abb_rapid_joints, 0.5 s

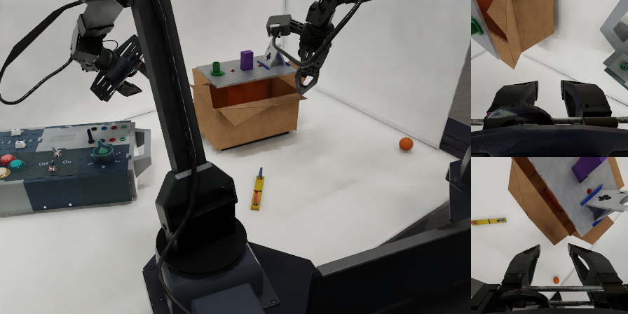R joints 33 7 16 -12 51 -15, 376 -87 193, 31 4 -95, 77 -59 23, 58. L joints 12 19 12 -63 47 37, 511 262 188, 52 -56 -65, -4 74 -67, 29. Camera -395 415 586, 76 -33 -56, -39 -92 0
T_ROB_R: MoveAbsJ [32.8,6.9,16.0,-11.6,51.2,-14.6], vmax, fine, tool0;
T_ROB_R: g_MoveTo 58.5;
T_ROB_L: MoveAbsJ [12.0,18.8,12.3,-62.8,47.2,36.9], vmax, fine, tool0;
T_ROB_L: g_MoveTo 29.0;

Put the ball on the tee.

T_ROB_R: MoveAbsJ [27.9,3.4,26.3,-13.9,49.2,-24.5], vmax, fine, tool0;
T_ROB_R: g_MoveTo 59.3;
T_ROB_L: g_MoveTo 28.4;
